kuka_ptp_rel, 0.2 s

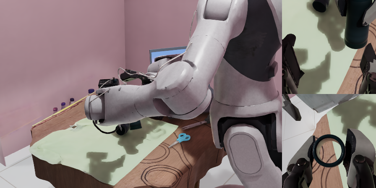R joints -69 -80 46 -85 -44 -25 40, 333 153 175, 10 91 -40, 83 -30 -47, 37. L joints 81 -28 -60 -95 52 -46 -3, 345 225 190, 26 -79 -56, -92 -37 10, 78. Camera -241 1241 817, 40 -82 -42, -90 -44 0

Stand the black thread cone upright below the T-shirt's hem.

R: PTP_REL {A1 -1.12, A2 1.27, A3 -2.71, A4 -2.16, A5 -4.57, A6 -0.47, A7 -1.20}
R: GRIP(18.2)
L: PTP_REL {A1 -3.87, A2 -0.17, A3 1.74, A4 -1.17, A5 -0.82, A6 -0.85, A7 -6.00}
L: GRIP(78.4)
